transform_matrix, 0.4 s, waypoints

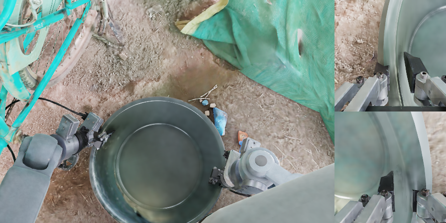R 154 -94 91, 4 26 -96, -65 -73 -22, 16. L 425 150 103, 21 -56 -80, -81 -55 18, 18. Camera 120 68 1195, 26 -10 -96, -35 -94 0
right matrix: 0.760 -0.649 0.038 0.154 -0.634 -0.727 0.261 -0.094 -0.142 -0.223 -0.964 0.091; gripper: 0.016
left matrix: 0.543 -0.814 0.208 0.425 -0.615 -0.554 -0.560 0.150 0.572 0.176 -0.802 0.103; gripper: 0.018

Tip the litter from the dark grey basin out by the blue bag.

right matrix: 0.765 -0.643 0.034 0.149 -0.627 -0.731 0.269 -0.090 -0.148 -0.227 -0.963 0.088; gripper: 0.046
left matrix: 0.555 -0.809 0.193 0.421 -0.614 -0.555 -0.561 0.152 0.561 0.193 -0.805 0.100; gripper: 0.046
